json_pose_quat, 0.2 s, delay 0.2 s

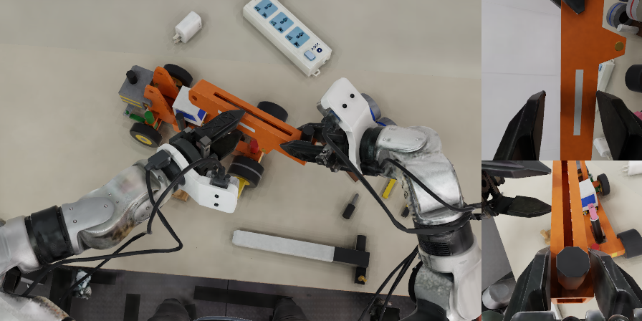R 335 -37 217, 20 81 -55, 87 -41 -29, 26. L 343 41 218, 75 -61 -25, -30 4 -95, 40. Camera 60 -6 935, 32 5 -95, 15 -99 0
{"right": {"position": [0.335, -0.037, 0.217], "rotation": [0.354, -0.778, -0.414, -0.314], "gripper": 0.026}, "left": {"position": [0.343, 0.041, 0.218], "rotation": [0.216, -0.396, 0.686, -0.571], "gripper": 0.040}}

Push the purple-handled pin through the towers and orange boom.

{"right": {"position": [0.335, -0.038, 0.216], "rotation": [0.353, -0.780, -0.412, -0.312], "gripper": 0.011}, "left": {"position": [0.298, 0.083, 0.193], "rotation": [0.245, -0.508, 0.544, -0.621], "gripper": 0.041}}
